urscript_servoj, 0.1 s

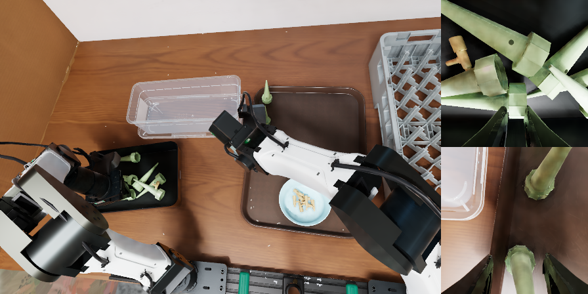R joints 55 124 87 -32 22 44, 339 96 45, 49 4 -87, 9 -100 1, 41. L joints 51 102 59 -55 8 34, 183 446 41, 4 -16 -99, 29 -94 16, 13. Camera 40 24 754, 37 22 -91, 10 -98 -19
servoj([0.9636, 2.1637, 1.5163, -0.5587, 0.3796, 0.7662]) # right
rq_move(143) # right
servoj([0.8905, 1.7716, 1.0352, -0.9581, 0.1325, 0.6009]) # left
rq_move(218) # left

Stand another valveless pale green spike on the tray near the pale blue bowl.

servoj([0.9643, 2.1268, 1.5726, -0.6567, 0.3817, 0.7706]) # right
rq_move(141) # right
servoj([0.8901, 1.7398, 1.0854, -1.0045, 0.1437, 0.6013]) # left
rq_move(236) # left
